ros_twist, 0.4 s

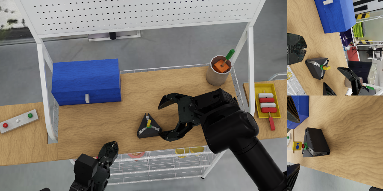R 494 -18 167, 10 72 -69, -99 12 -2, 86. L 421 122 194, 76 -43 -48, -49 -87 1, 0. Camera 146 60 1100, 43 -5 -90, -11 -99 0

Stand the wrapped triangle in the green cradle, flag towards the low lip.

right_twist: {linear: {x: 0.014, y: 0.001, z: -0.028}, angular: {x: -0.06, y: 0.02, z: 0.24}}
right_gripper: {position: 0.086}
left_twist: {linear: {x: -0.001, y: 0.000, z: 0.001}, angular: {x: 0.00, y: 0.00, z: 0.00}}
left_gripper: {position: 0.000}
